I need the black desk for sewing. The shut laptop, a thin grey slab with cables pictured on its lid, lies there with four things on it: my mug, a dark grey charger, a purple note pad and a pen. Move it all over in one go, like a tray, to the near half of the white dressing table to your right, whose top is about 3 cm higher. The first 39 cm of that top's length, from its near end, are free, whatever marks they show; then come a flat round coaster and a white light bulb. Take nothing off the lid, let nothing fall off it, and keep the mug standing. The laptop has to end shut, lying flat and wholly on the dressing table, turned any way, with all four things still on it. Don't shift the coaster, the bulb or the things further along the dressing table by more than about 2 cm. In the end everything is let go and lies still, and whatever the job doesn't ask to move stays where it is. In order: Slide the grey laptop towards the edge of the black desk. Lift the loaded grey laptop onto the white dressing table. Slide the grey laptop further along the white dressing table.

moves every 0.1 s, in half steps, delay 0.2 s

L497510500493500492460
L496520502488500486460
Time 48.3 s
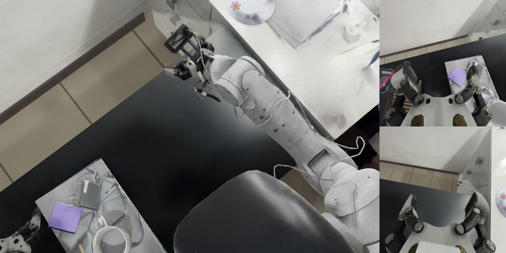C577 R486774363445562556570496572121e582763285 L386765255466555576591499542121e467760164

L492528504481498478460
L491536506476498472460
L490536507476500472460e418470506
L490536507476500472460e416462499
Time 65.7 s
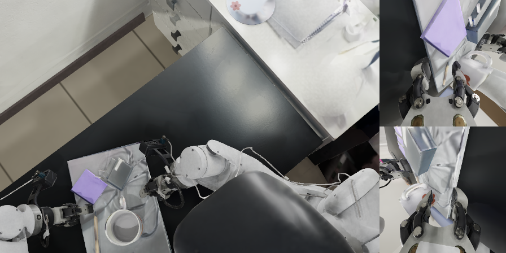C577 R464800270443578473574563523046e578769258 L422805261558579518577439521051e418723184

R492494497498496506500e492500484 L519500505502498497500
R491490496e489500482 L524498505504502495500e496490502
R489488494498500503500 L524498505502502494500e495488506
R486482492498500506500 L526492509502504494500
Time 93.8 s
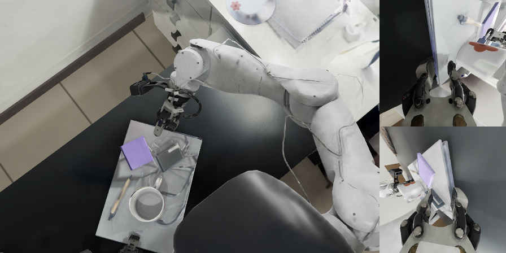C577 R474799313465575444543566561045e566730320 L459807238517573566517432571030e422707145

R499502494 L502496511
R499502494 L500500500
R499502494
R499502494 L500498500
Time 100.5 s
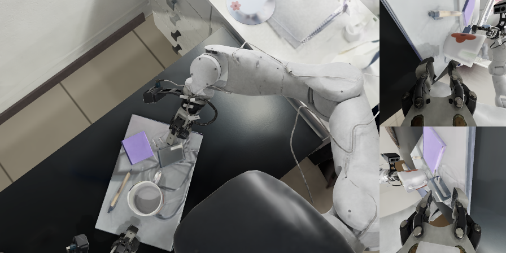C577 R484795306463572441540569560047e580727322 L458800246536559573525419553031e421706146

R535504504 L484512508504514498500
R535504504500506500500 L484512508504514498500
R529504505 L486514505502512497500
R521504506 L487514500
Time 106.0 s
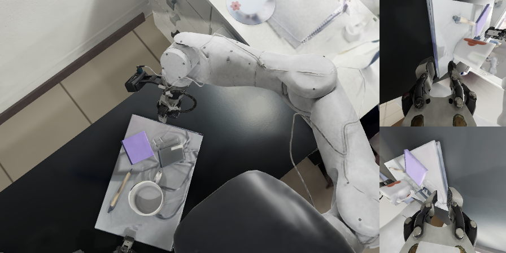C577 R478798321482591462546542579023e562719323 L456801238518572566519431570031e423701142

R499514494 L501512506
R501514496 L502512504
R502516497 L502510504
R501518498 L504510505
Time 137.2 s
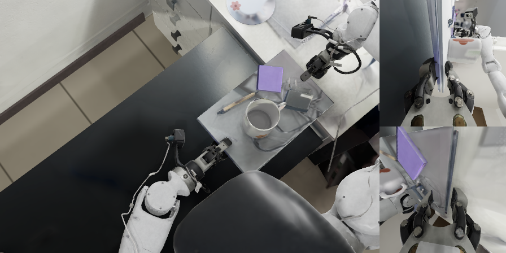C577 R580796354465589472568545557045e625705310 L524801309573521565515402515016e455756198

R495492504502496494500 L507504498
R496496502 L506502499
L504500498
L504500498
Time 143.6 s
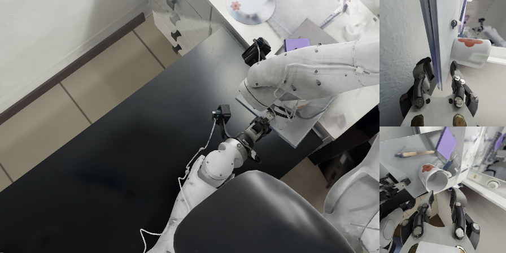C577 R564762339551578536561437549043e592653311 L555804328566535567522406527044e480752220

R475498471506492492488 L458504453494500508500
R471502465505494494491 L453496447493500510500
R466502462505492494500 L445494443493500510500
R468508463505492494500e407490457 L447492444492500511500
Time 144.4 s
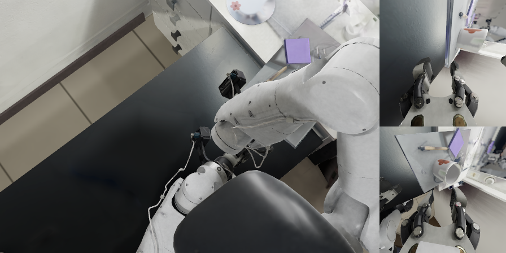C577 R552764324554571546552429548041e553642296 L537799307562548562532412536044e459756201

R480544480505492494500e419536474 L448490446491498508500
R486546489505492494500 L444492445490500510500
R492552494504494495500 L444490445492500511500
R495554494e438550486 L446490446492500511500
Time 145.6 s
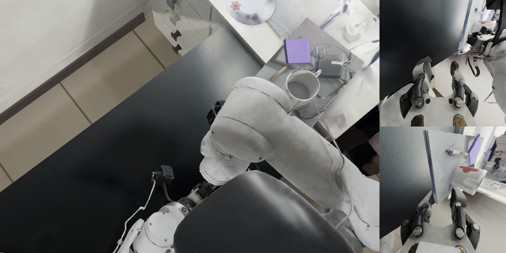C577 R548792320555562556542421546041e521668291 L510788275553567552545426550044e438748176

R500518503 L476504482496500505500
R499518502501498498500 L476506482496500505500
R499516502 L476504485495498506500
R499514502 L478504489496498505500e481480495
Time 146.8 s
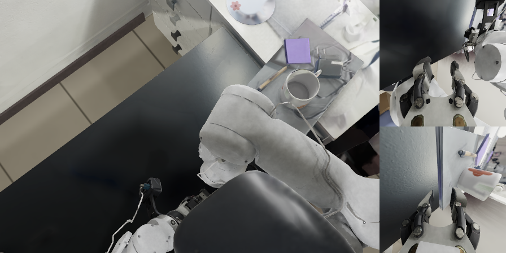C577 R549800320555560558540420546041e517677291 L503785267550572549548430553044e431741170

L492506501
L494506501e493492502
L496504499
hold
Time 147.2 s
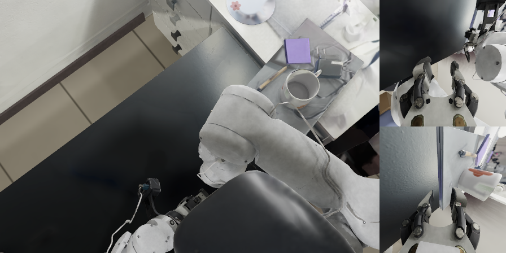C577 R549800320555560558540420546041e517677291 L502786267549572549549431554044e431741170

hold
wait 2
R504502505
R507504508501502498500
R508506509
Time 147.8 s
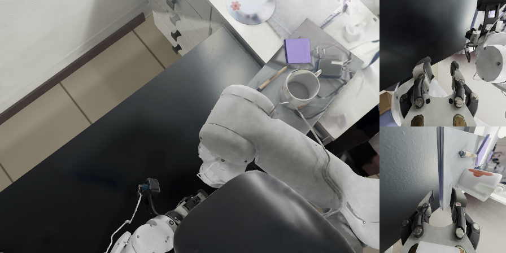C577 R549800320555560558540420545041e517678291 L502786267548573549549431554044e430740170

R510508510500504500500
R510508510
R510508507
R511504508
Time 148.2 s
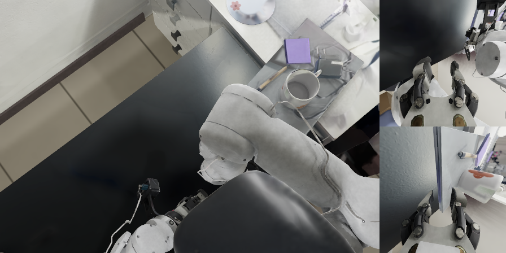C577 R550802322556560557540420544041e518679292 L502786267548573549549431554044e430740170

R512502511
R510500510
R511500506
R511500506
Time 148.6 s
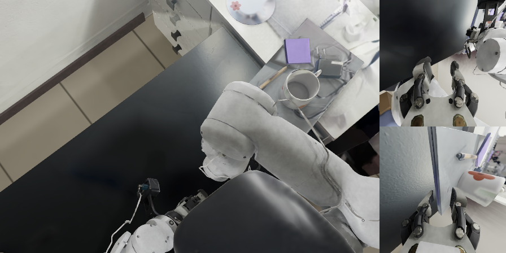C577 R551802324556560557540420544041e518680294 L502786267548573549549431554044e430740170

R511500506
R511500506
R511500506
R511500506
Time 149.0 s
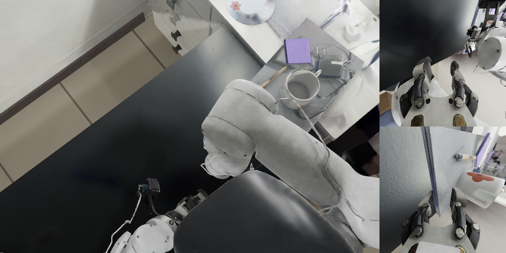C577 R553802326556560557540420544041e519680295 L502786267548573549549431554044e430740170

R512500507
R500500500
R500500500500500500500
hold
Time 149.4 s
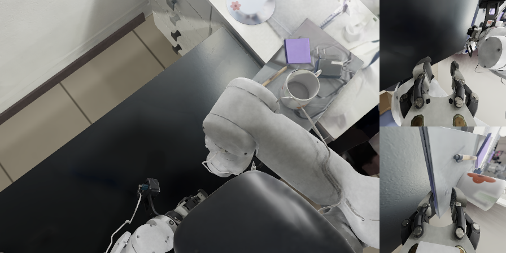C577 R553803327556561557541420545041e519680295 L502786267548573549549431554044e430740170

hold
hold
hold
R500496497500502500500
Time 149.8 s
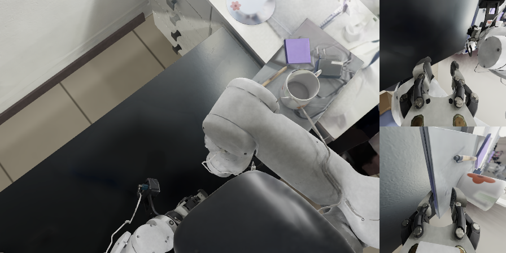C577 R553803327555560557541420545041e519680295 L502786267548573549549431554044e430740170

R496492495500504497500
R500484497
R499478504504500498500
R505476514504500498500
R507476520504502498500
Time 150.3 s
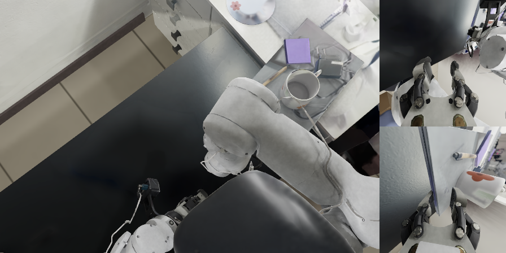C577 R553801326557560556541420544041e519678295 L502786267548573549549431554044e430740170

R512482527
R519486532504504498500
R523488535504504495500
R521490536505504496500
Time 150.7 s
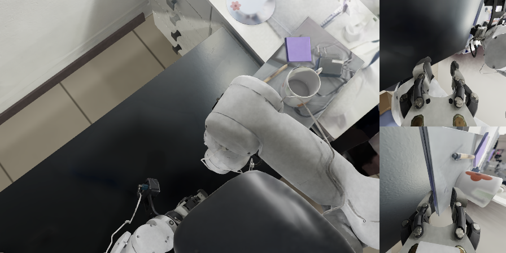C577 R553800328557561555542421544042e520676295 L502786267548573549549431554044e430740170

R519490535505504496500
R520490533504504498500
R519490535504504498500
R521490536504504498500
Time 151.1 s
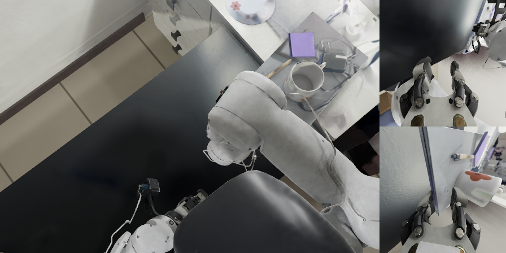C577 R555799332558560554542420544043e522676297 L502786267548573549549431554044e430740170

R521490536504504498500
R521490536505506496500e500502503
R521490536505506496500e499504502
R518488536505504496500
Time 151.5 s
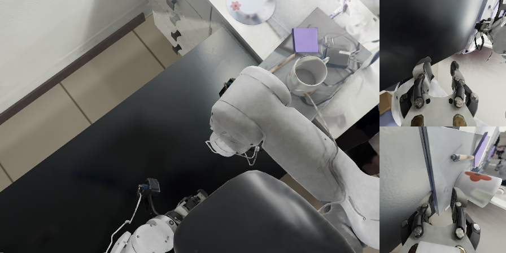C577 R558800337559561553544421543043e523676299 L502786267548573549549431554044e430740170

R519488535504504495500
R521490536504504498500
R522490537504504498500
R523488535505504496500
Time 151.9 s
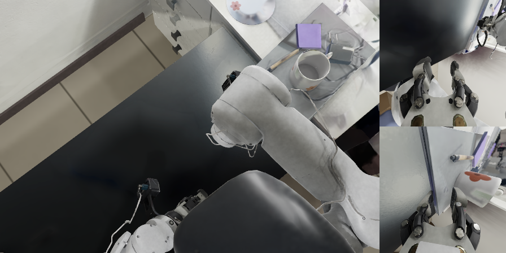C577 R559799342561561551544420542043e524677300 L502786267548573549549431554044e430740170

R522488534505504496500
R522490534504504498500
R522488534504504498500
R523488535505504496500
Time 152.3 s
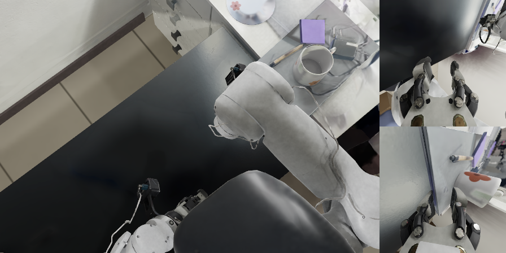C577 R562800346562561550545420541043e525678302 L502786267548573549549431554044e430740170

R525488534505504496500
R525490534505504496500
R526488532504504495500
R524488531
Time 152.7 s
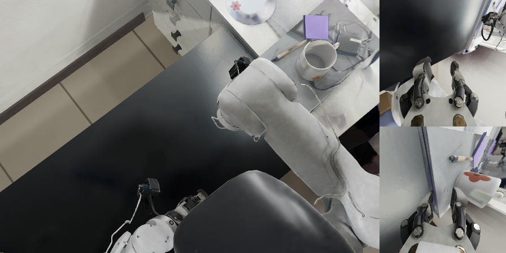C577 R564800351563560549546420539043e526678304 L502786267548573549549431554044e430740170

R526488532
R526488532504504498500
R527488531504504498500
R528488529505502496500
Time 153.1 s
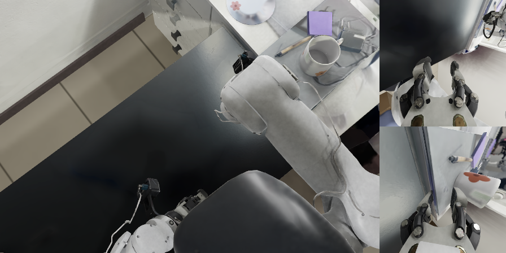C577 R568800355564561548546420539044e528679306 L502786267548573549549431554044e430740170

R526488525505502496500
R523488523
R511492516
R502496507
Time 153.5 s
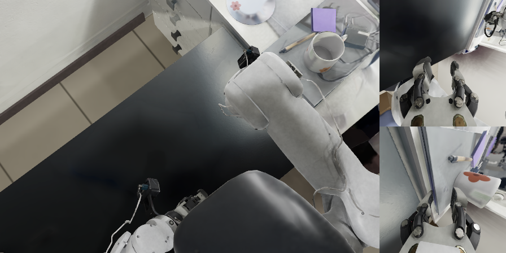C577 R571800358564560547547420539044e529680307 L502786267548573549549431554044e430740170

R501496506504500498500
R497494500
R492494497500500500500
R491492496
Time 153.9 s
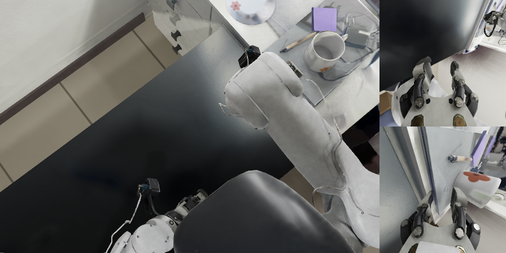C577 R571800358564560548547420538043e529680308 L502786267548573549549431554044e430740170

R491494496
R494498495
R496502495
R497500498
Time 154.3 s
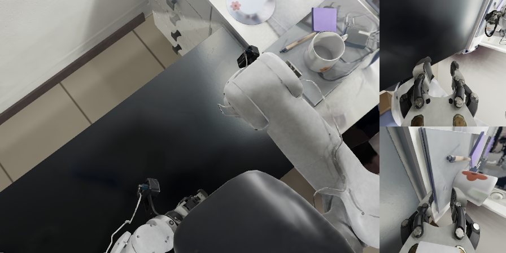C577 R570799358564560548547420537041e529680307 L502786267548573549549431554044e430740170

hold
hold
hold
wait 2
R487496490
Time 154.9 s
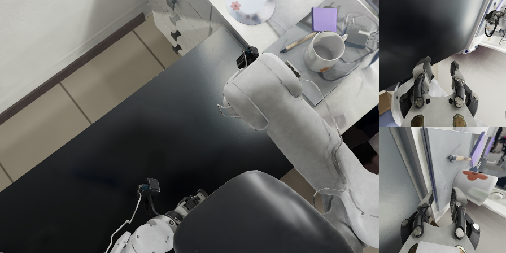C577 R569799357564560548547420538041e529679307 L502786267548573549549431554044e430740170

R475492481500498500500
R460468470493498510500
R454442465484498518500
R453424469483500522500
R453422469485500524500e557392475
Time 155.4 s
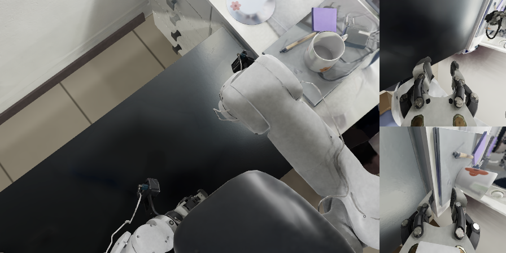C577 R564795352562564545549423542041e529673304 L502786267548573549549431554044e430740170

R461434473488500519500e558414484
R465450476490502517500
R481474488493500510500
R493490500
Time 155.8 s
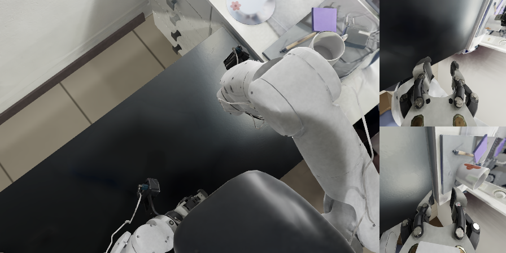C577 R555781345552576538559436549041e537655299 L502786267548573549549431554044e430740170

hold
hold
hold
hold
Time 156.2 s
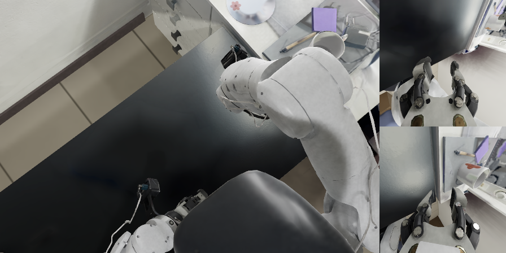C577 R554779345550578537560438550041e539651297 L502786267548573549549431554044e430740170

hold
hold
hold
hold
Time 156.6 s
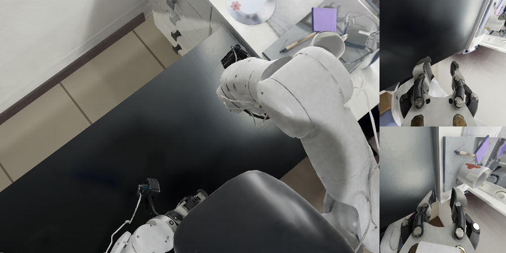C577 R554779344550579536560438550041e539651297 L502786267548573549549431554044e430740170

hold
hold
hold
hold
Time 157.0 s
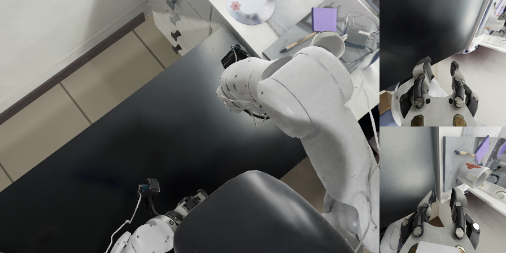C577 R554779344550579536560438551041e539651297 L502786267548573549549431554044e430740170

hold
hold
hold
hold
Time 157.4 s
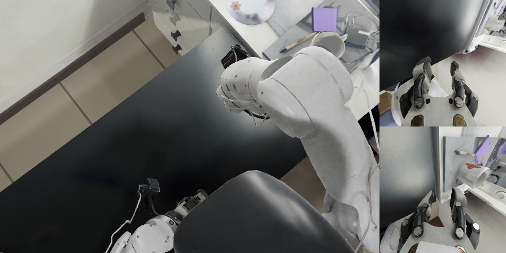C577 R554779344550579536560438551041e539651297 L502786267548573549549431554044e430740170

done
